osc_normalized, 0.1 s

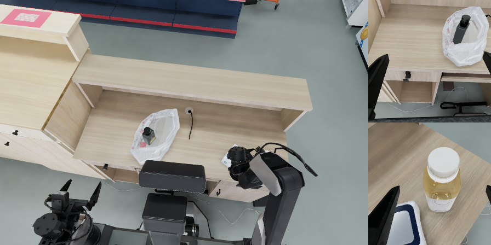R 333 -375 183, 55 -71 -43, -80 -60 -3, 93. L 137 336 294, 96 -2 -26, -1 -100 5, 106. Camera 9 -28 1030, 50 2 -87, 7 -100 2

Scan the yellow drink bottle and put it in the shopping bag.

[0.028, -0.038, -0.059, 0.000, 0.000, 0.000, -0.76, 0.000, 0.000, 0.000, 0.000, 0.000, 0.000, -1.00]
